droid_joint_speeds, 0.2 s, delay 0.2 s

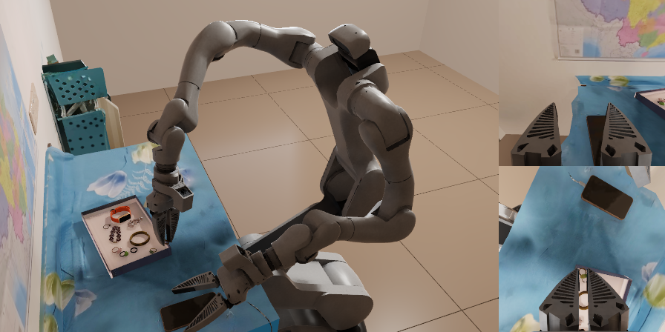R joints 42 -2 -131 -79 51 -26 47, 410 46 71, 12 7 -99, 88 46 14, 19. L joints 91 5 -17 -136 -7 48 -12, 423 336 96, 93 0 -38, 0 -100 0, 119. Base. Camera 525 1131 1060, -27 -78 -56, -95 33 0

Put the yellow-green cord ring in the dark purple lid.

[-0.07, -0.03, 0.01, 0.10, 0.03, -0.04, -0.10, 0.88, 0.00, 0.00, 0.00, 0.00, 0.00, 0.00, 0.00, 0.01, 0.000, 0.000, 0.00]
